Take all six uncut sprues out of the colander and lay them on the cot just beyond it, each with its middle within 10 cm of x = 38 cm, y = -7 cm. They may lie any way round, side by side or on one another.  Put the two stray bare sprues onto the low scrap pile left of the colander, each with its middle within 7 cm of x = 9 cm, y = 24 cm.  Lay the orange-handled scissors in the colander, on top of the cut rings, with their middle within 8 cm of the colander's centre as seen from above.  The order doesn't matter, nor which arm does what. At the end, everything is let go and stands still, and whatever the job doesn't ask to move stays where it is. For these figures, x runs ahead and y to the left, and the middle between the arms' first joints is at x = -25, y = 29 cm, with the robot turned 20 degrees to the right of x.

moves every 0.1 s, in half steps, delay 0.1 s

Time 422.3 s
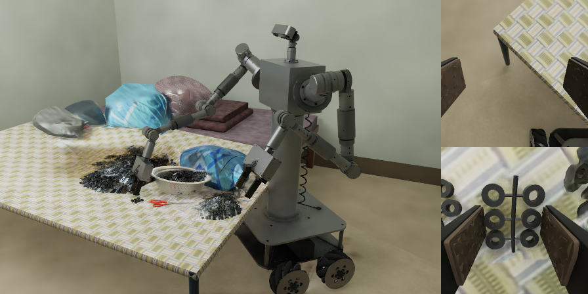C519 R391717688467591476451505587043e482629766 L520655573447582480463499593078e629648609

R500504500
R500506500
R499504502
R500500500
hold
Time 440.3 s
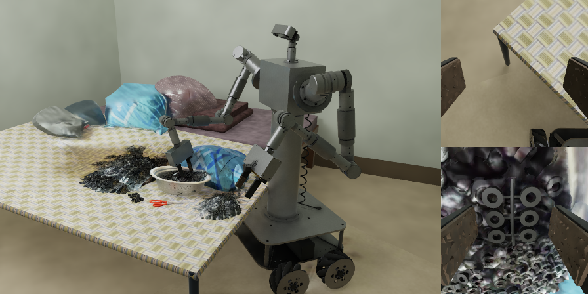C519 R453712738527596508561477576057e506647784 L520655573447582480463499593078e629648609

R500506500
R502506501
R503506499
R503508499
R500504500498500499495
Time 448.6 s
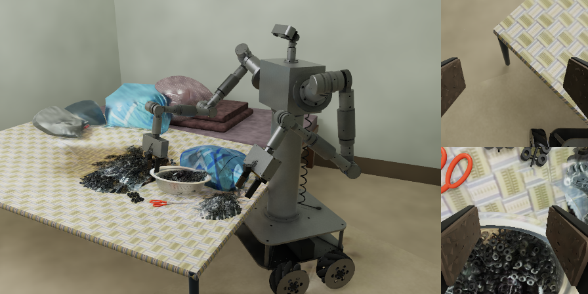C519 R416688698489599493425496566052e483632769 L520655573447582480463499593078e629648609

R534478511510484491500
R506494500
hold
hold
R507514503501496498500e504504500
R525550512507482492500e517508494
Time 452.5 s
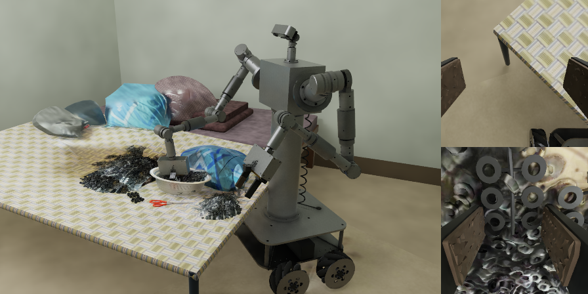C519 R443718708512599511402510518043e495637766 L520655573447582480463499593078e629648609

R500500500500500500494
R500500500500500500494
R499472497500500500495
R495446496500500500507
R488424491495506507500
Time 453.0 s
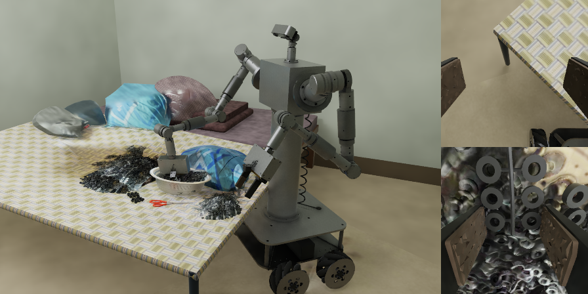C519 R444713708512599512402510518042e496637766 L520655573447582480463499593078e629648609

R483410487491514512500
R480408486489514513500
R477408483487514512500
R470410478487516512500
R466410476489516513500
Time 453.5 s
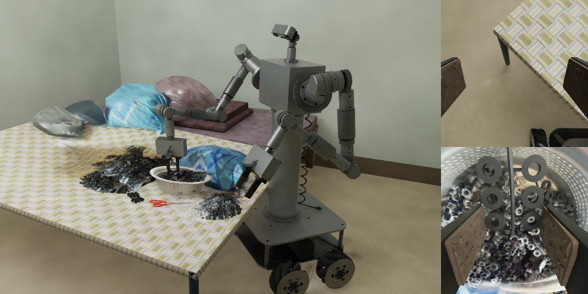C519 R438690703502600501404502529042e496637766 L520655573447582480463499593078e629648609

R464418476487516512500
R464428476487514512500
R480462486493508508500
R495492496
hold
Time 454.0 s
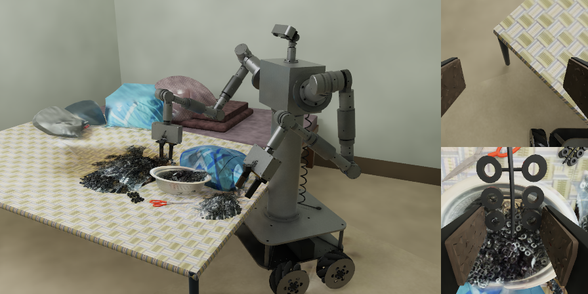C519 R431673697493599491408497540042e494635763 L520655573447582480463499593078e629648609

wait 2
R495506496e498500499
R483520483497502503500e496498500
R466538466493506506500e491496501
R451558454491508507500e487494501
R443570446488510508500e484492503
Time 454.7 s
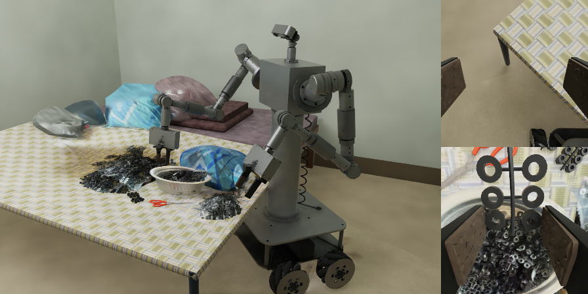C519 R426680693490599489410496544042e493634763 L520655573447582480463499593078e629648609

R439578447486514510500e481492504
R439582451483516511500e481492504
R441584458484516509500e481492504
R446580469485518507500e480490501
R451568477485518507500e484492503
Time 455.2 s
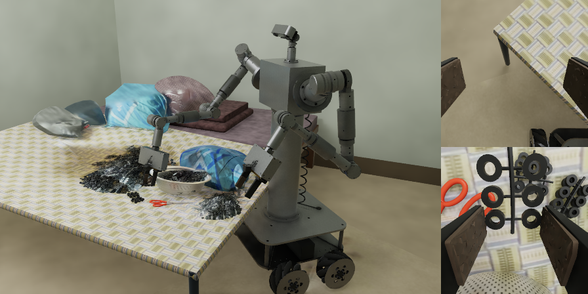C519 R408705679478594476419496559042e487632764 L520655573447582480463499593078e629648609

R460558487487514506500e487494501
R468542494492512505500e489494502
R482524497494508504500e493496502
R494508500e499500502
hold
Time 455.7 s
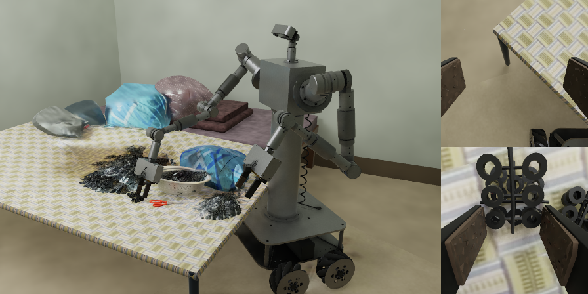C519 R402714676472591471425497566042e485630764 L520655573447582480463499593078e629648609

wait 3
R500502500
R500506500
hold
R500504500
R500506500
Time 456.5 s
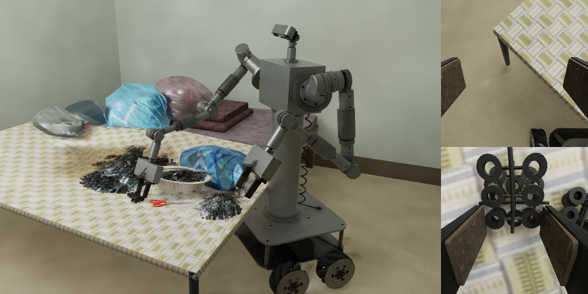C519 R401715676471591471425497566042e485630764 L520655573447582480463499593078e629648609

R500504500
R500504500
R500506500
R500500500
R500500500
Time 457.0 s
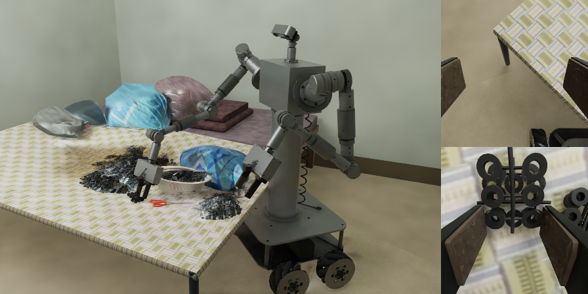C519 R401716676471591471425497566042e485630764 L520655573447582480463499593078e629648609

hold
hold
R500500500500500500514
R500500500500500500510
hold
hold
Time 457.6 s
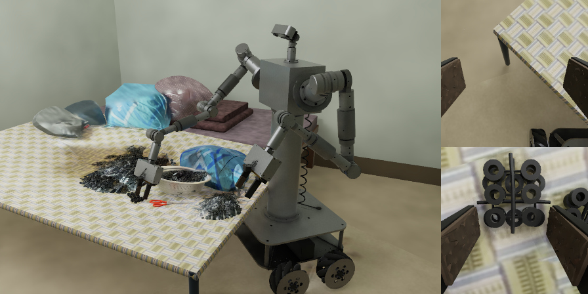C519 R401716676471591471425497566053e485630764 L520655573447582480463499593078e629648609

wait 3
R503472503
R506444507
R521426523502514490509
R536414539501526479509
R550422553501530479500
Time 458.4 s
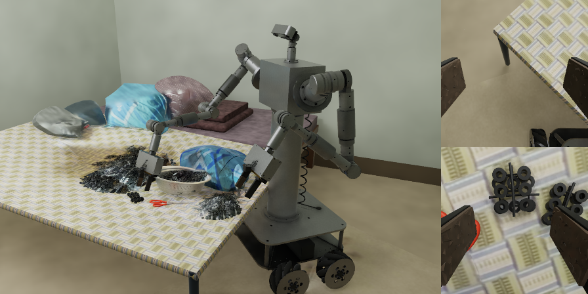C519 R405702680474593473430502571060e487633767 L520655573447582480463499593078e629648609

R558432563503530480500
R561436564506530479500
R559434563505532481500
R553440557507530481500
R547448550507530481500
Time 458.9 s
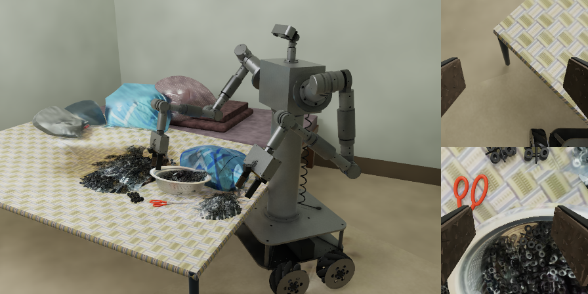C519 R420683696486598483456509589061e491637770 L520655573447582480463499593078e629648609

R524472526504518491500
R505494504
hold
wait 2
R501482503
R504462506
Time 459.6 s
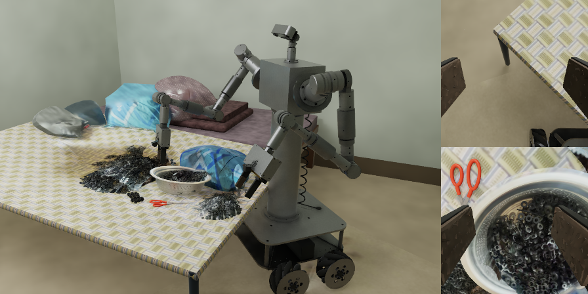C519 R425677701491599487466510594061e492637769 L520655573447582480463499593078e629648609

R515458516502514494500
R522456526502528488500
R514474514501516492500
R504494501
hold
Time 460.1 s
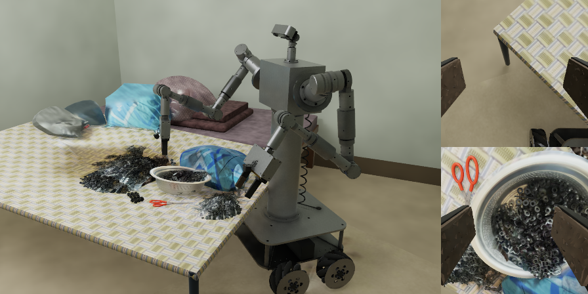C519 R428669705495599489479510597061e492636768 L520655573447582480463499593078e629648609

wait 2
R497526501500502500500e506506507
R499590504503508499500e521518519
R507658511504514495500e535530531
R520692520503518493500e544534536
R531678527503518493500e543530533
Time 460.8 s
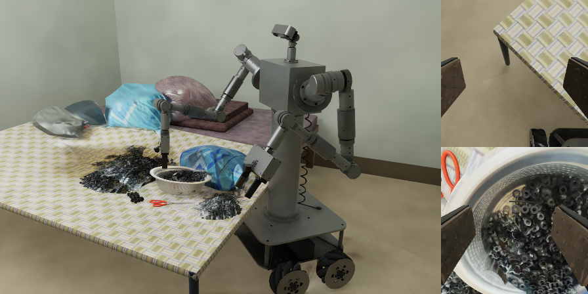C519 R428692706496599490486509599061e496639771 L520655573447582480463499593078e629648609

R528620523502510494500e528518521
R513548511e512508509
R502508501
R500498500
hold
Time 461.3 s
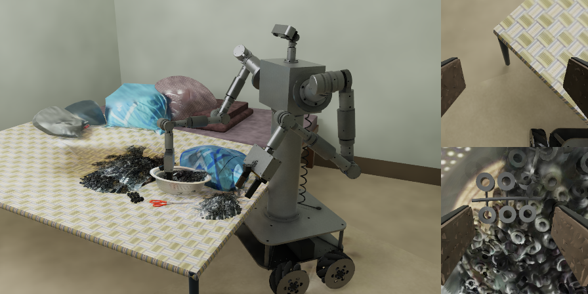C519 R432714710499600492493508599061e501643776 L520655573447582480463499593078e629648609

hold
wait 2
R501504498500500496500
R501506496499500491500
R501502498500500494500
R501502498501498492500
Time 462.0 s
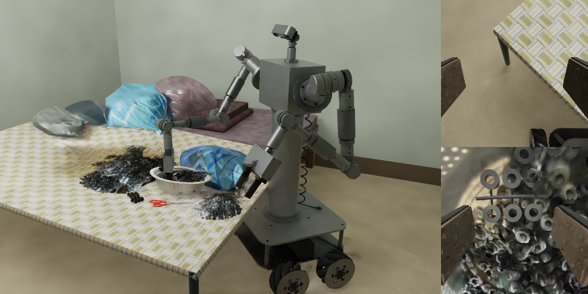C519 R433714709502600492493508599061e500642775 L520655573447582480463499593078e629648609

R501506496500498489500
R499504497498500493500
R501502498500498494500
R501504498502498490500
R501504498499500491500
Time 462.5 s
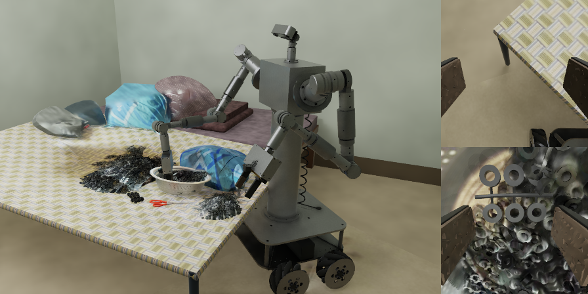C519 R433716709511599492492508599061e496640773 L520655573447582480463499593078e629648609

R501504498
R500506500
R500506500
R500506500
R500506500
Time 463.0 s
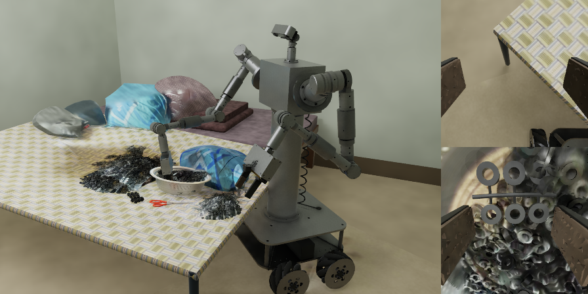C519 R434717709513599492493509599061e494639772 L520655573447582480463499593078e629648609

R501506498
R501506498
R502506501
R500504500500500500495
R500500500500500500495
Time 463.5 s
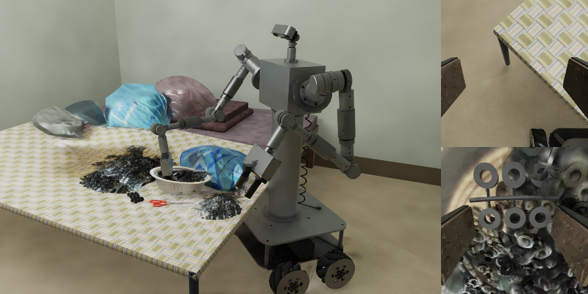C519 R434718708513599492493509599059e494639772 L520655573447582480463499593078e629648609

R500500500500500500494
R499500502500500500494
R500500500500500500494
R500500500500500500494
R500500500500500500494
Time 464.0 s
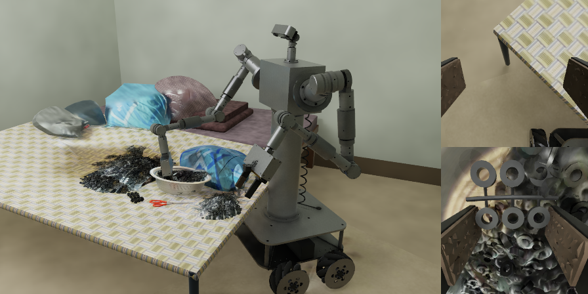C519 R434719708513599492493509599051e494639772 L520655573447582480463499593078e629648609

R500500500500500500495
R497472501500500500507
R497446503
R492424499497490507500
R488408498495482513500
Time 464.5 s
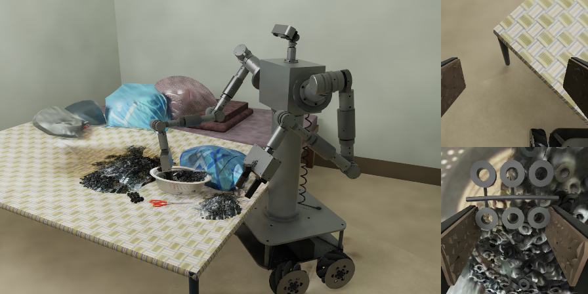C519 R433710708512599491491510599051e494639772 L520655573447582480463499593078e629648609

R486404497494482515500
R483404494494480515500
R482406491495480513500
R478406490497482514500
R477412487496480516500
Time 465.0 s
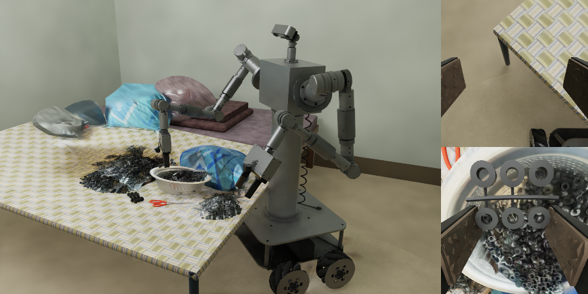C519 R429685707501599488472512595051e492638773 L520655573447582480463499593078e629648609

R478420485496480516500
R488456491499490508500
R496490499
hold
hold
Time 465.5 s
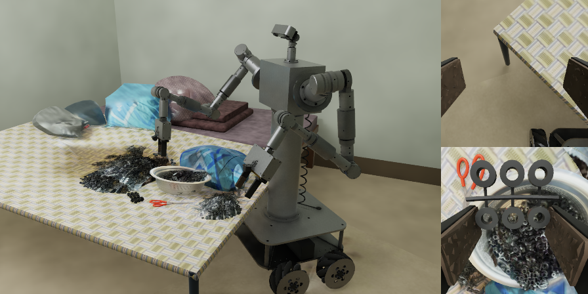C519 R425671704494599485460511591051e487635772 L520655573447582480463499593078e629648609

hold
R495506496499500502500e500500500
R478520485499496504500e497498497
R458540475498490506500e491494495
R444560468496486509500e489490494
R434574464495484513500e488490491
R429582462497482514500e485486488
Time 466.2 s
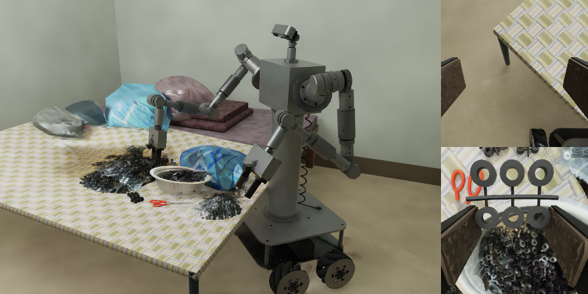C519 R416683698490598482452511587051e486634771 L520655573447582480463499593078e629648609

R431588467499482515500e483484487
R435588473500482517500e485484488
R443586481500482517500e487486489
R454578487501482515500e486486491
R464566493501486513500e488488491
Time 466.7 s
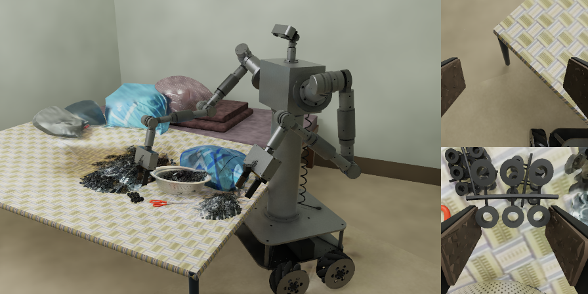C519 R399706691479595479436503577051e482631768 L520655573447582480463499593078e629648609

R475548497501490509500e492490493
R487526499500494504500e495494496
R494508500e498498499
hold
hold
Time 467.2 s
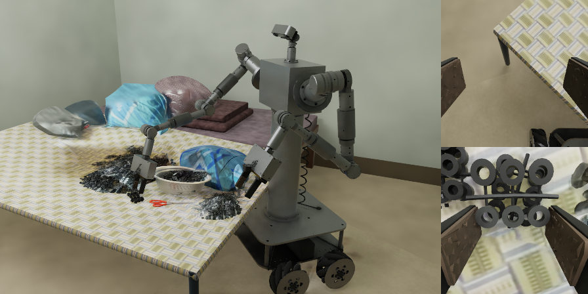C519 R394715690475594478431499572051e480629767 L520655573447582480463499593078e629648609

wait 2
R500502500
R500506500
R500504500
R500504500
R500506500
hold
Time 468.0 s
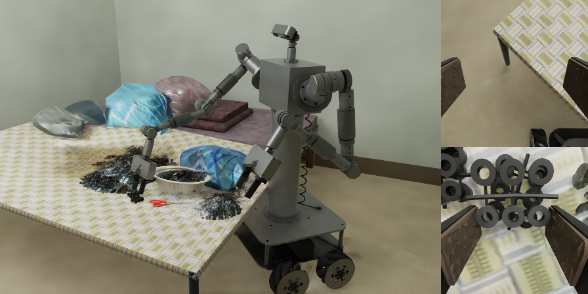C519 R394716690474594478431498572051e480628767 L520655573447582480463499593078e629648609

R500502500
R500506500
R500504500
R500504500
R500506500
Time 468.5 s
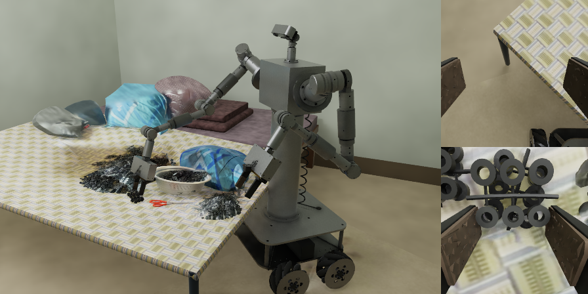C519 R394717690474594478431498572051e480628767 L520655573447582480463499593078e629648609

R500504500
R500504500
R500506500
R500504500
hold
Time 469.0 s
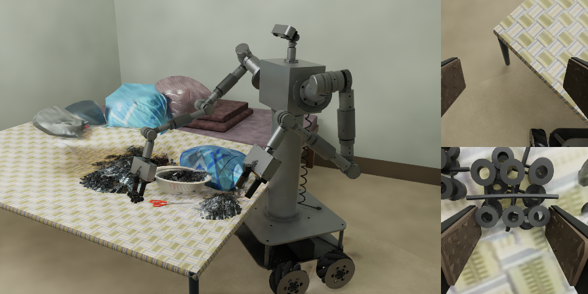C519 R394718690474594478431498572051e480628767 L520655573447582480463499593078e629648609

hold
hold
hold
R500500500500500500514
R500500500500500500510
hold
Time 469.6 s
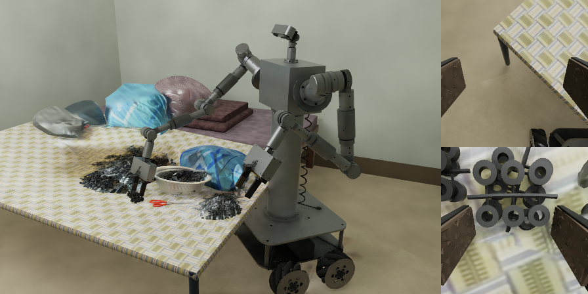C519 R394718690474594478431498572061e480628767 L520655573447582480463499593078e629648609

hold
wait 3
R499480504
R498458510
R495444526499506502500
R491436541497510501500
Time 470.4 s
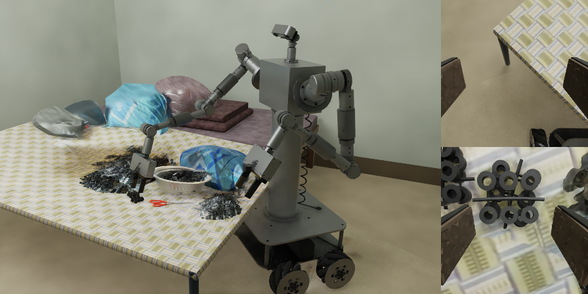C519 R392710692473594477432499573061e481630770 L520655573447582480463499593078e629648609

R489436558497510501500
R487436563497512503500
R486440565497512501500
R487438563497512501500
R488444555497512503500
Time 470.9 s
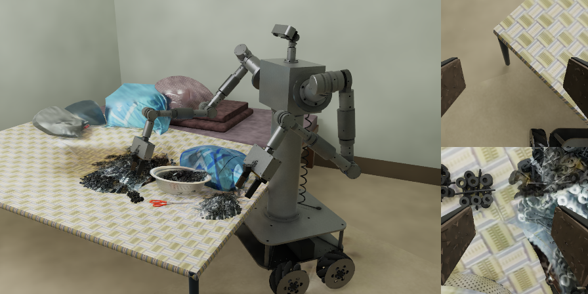C519 R389694707469593478439499579061e484635778 L520655573447582480463499593078e629648609

R490454548495512502500
R495478526497506501500
R499496508
hold
hold
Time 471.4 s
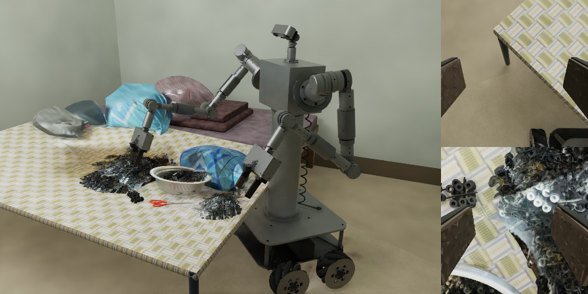C519 R387686715466592478445500583061e484637783 L520655573447582480463499593078e629648609

L491504514502502501500e494502500
L465514553508510501500e480506497
L435526608517520500500e460510493
L415534662524528498500e439514492
L410538710527536495500e424514492
L421538748527542491500e411512492
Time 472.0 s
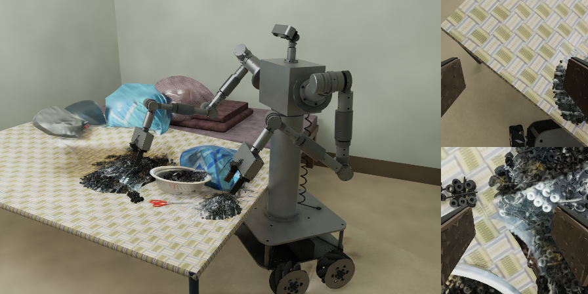C519 R387686715466592478445500583061e484637783 L503664607448585505482483597078e617650608

L448540773525546486500e400508494
L486544784520550482500e395502501
L524550774513550477500e391496506
L561562746502546473500e388490509
L588572707492542471500e388482513
